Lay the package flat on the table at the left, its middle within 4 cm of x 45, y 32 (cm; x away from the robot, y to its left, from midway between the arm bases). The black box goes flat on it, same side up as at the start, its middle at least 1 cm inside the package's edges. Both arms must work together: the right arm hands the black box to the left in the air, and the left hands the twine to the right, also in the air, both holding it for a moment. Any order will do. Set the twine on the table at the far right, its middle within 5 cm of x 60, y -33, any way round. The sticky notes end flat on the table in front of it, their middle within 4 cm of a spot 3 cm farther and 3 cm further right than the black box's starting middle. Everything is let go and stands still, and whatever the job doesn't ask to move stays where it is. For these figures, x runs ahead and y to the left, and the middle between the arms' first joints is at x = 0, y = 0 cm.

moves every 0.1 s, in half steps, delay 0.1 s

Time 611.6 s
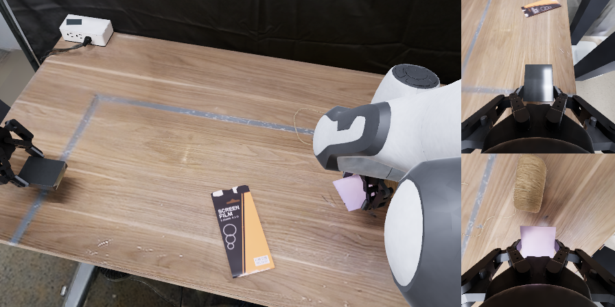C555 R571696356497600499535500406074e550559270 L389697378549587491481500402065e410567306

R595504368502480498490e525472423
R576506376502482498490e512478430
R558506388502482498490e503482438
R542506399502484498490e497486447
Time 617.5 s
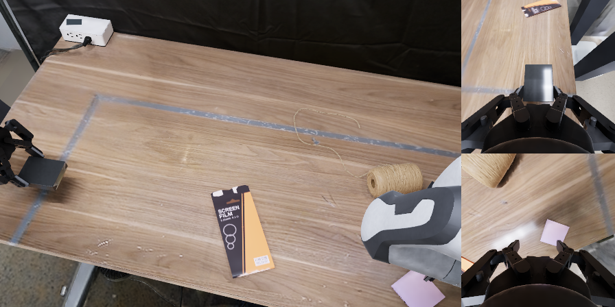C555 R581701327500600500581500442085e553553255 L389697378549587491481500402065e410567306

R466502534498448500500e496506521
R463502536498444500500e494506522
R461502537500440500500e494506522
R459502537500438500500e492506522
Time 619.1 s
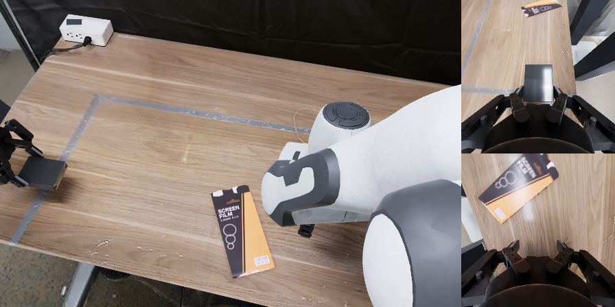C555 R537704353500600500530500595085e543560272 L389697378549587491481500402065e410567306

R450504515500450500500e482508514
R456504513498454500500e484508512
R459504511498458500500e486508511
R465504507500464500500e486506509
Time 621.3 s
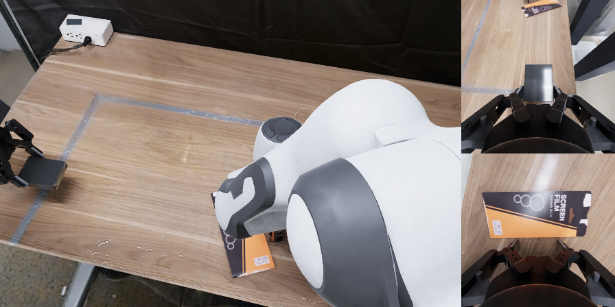C555 R515719355500600499481501598085e532569284 L389697378549587491481500402065e410567306

R437498474502536500500
R434496477500538498500
R432498479500536498500
R434498487500536500500
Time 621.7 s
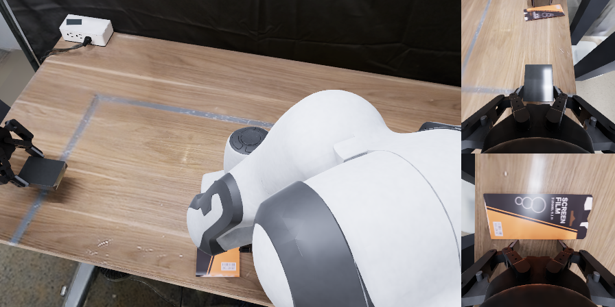C555 R501719351500600500508500600085e525569282 L389697378549587491481500402065e410567306

R435500493500536500500
R434502499500532500500
R430502507500530498500
R431502514500516498500
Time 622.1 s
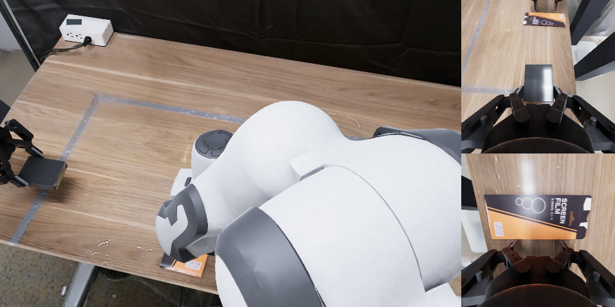C555 R487719350500600500532500595085e518571281 L389697378549587491481500402065e410567306

R435502522
R438502527
R436502528
R434502524
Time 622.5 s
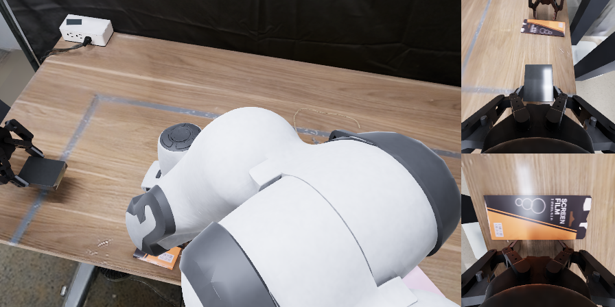C555 R473719355500600500533500594085e512575282 L389697378549587491481500402065e410567306

R433502522
R436502524
R436502526
R434502526
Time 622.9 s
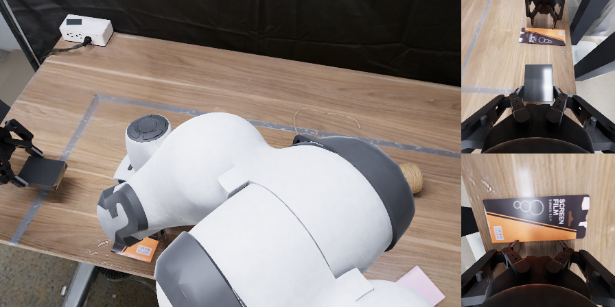C555 R460719359500600500533500594085e506580284 L389697378549587491481500402065e410567306

R436502526
R439502523
R451502520
R461502516
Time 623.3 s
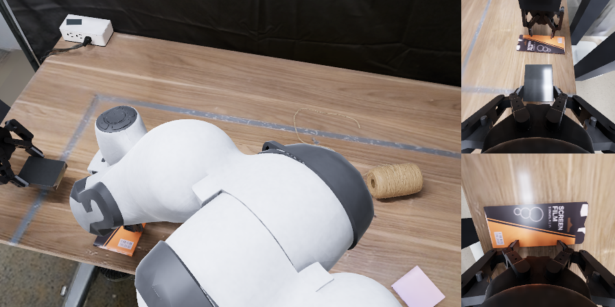C555 R447719364500600500533500594085e502586286 L389697378549587491481500402065e410567306

R480502510
R483502508
R483502508
R477502509
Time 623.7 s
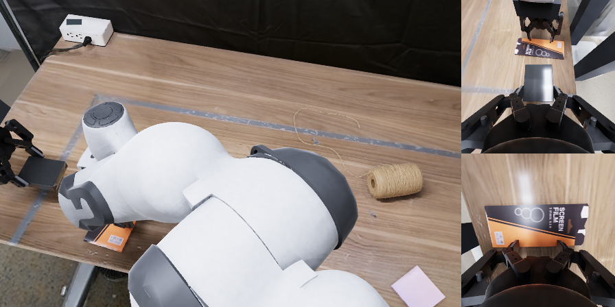C555 R443719366500600500533500594085e499589287 L389697378549587491481500402065e410567306

R481502506
R487502505
R489502504
R487502507
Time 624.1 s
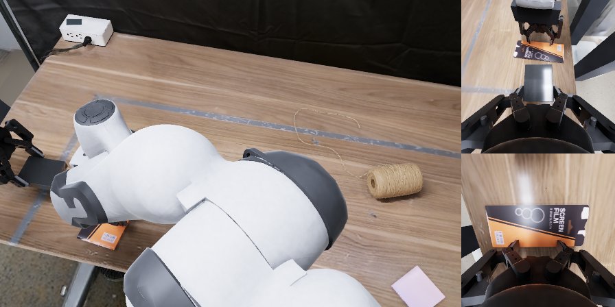C555 R440719367500600500533500594085e498591287 L389697378549587491481500402065e410567306

R485502507
R491502504
hold
hold
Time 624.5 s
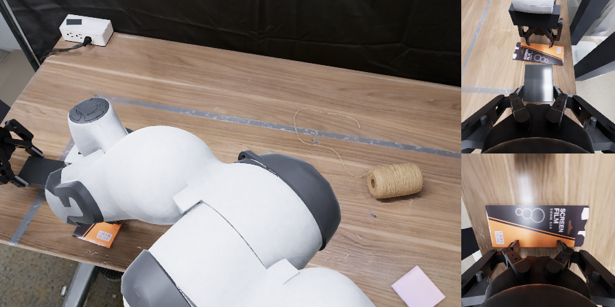C555 R438719368500600500533500594085e498592287 L389697378549587491481500402065e410567306

hold
R510484498
R517466494
R532444489 L516502497
R541436483 L531506493500502500490
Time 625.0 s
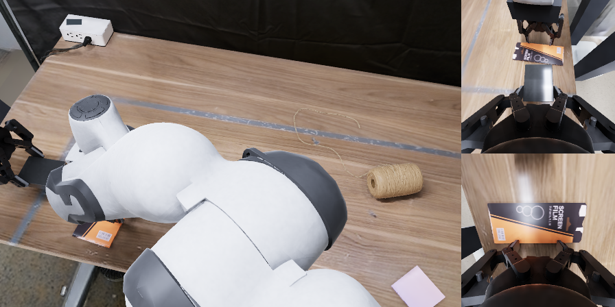C555 R440713367500600500533500594085e499589286 L389697378549586490481500402065e410567306

R530464488 L528504496
R530474488 L538502494500504500490
R534476489 L549502492500506500490
R548460484 L571508487500508500490
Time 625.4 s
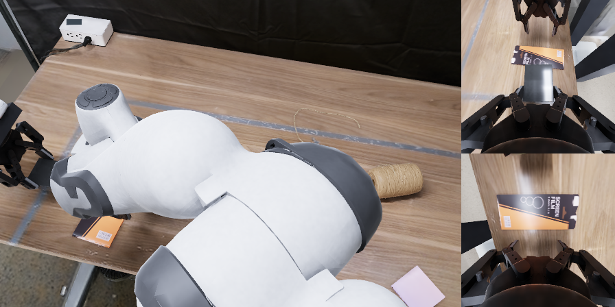C555 R447707364501600500533500594085e504580282 L397698376549586489477500403065e413566305

R550452483 L571510489500506502490
R545460482 L563508489500506500490
R543464483 L561506487500506500490
R545462482 L563508491500506500490
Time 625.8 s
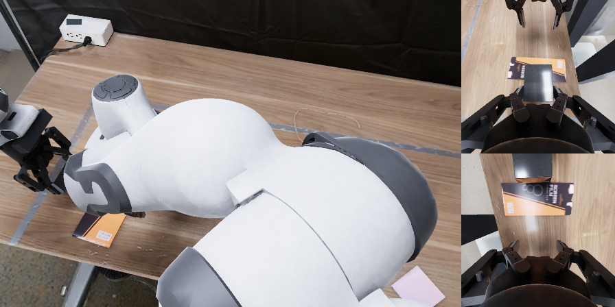C555 R456698361501600500533500594085e510572277 L411701374548586486472500404065e417565304

R545460482 L565512490500506500490
R528476488 L538506494
R525480491 L525516495
R525480491 L520522496502502500490
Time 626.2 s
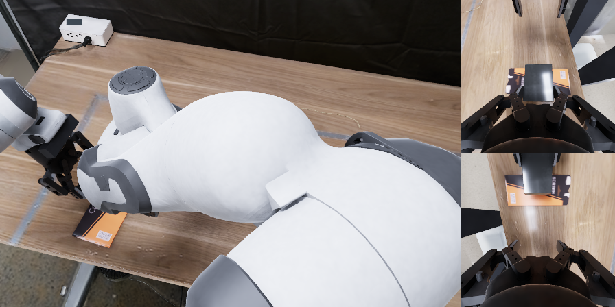C555 R462693359500600500533500594085e516566273 L420703373548586484470500405065e419564304

R532474489 L529530494
R521480494 L520520500
R511488496 L506514501
R511492494 L498514500
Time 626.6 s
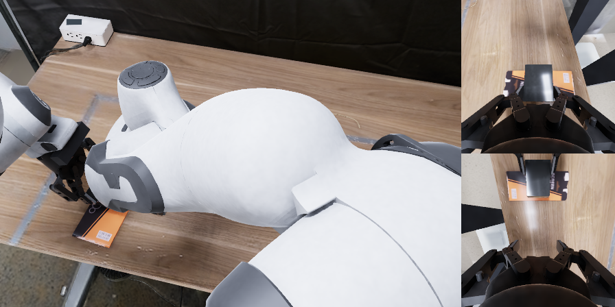C555 R467689357500600500533500594085e519564270 L424707372547587484468500405065e420566306

R515486495 L500522500
R515486495 L502520502
R513490495 L503514504
R511492496 L502512502
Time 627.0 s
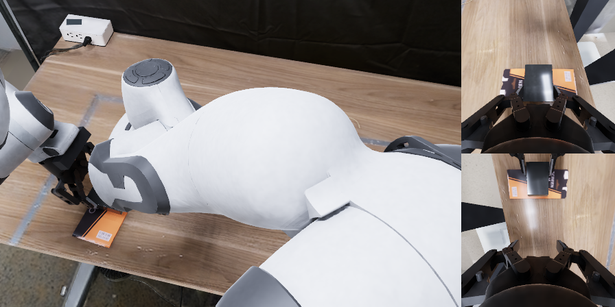C555 R469687357500600500533500594085e520563269 L424711372547587484468500405065e420567308

R513488495 L502514502
R511488496 L502514502
R507494496 L502506502
hold
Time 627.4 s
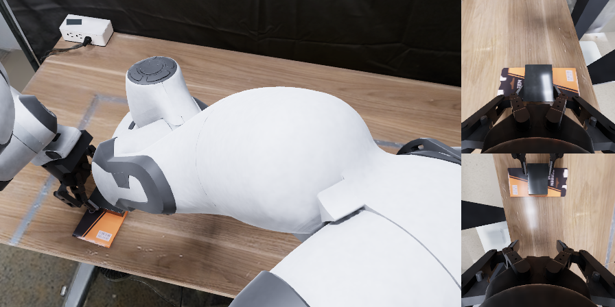C555 R470685356500600500533500594085e521562268 L424714372547587484468500405065e420569309

hold
hold
hold
L500498502500502500521
L500498502500502500521
